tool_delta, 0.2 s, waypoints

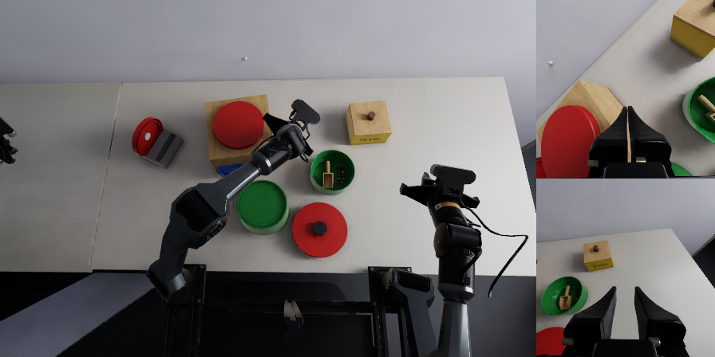R 357 773 240, 17 64 75, 98 -1 -22, 24. L 17 863 425, 4 80 60, 76 36 -54, 0. Camera 1031, -5 95 30, 100 5 0

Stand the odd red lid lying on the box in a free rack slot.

R500500500500500500501 L500464511505495501500
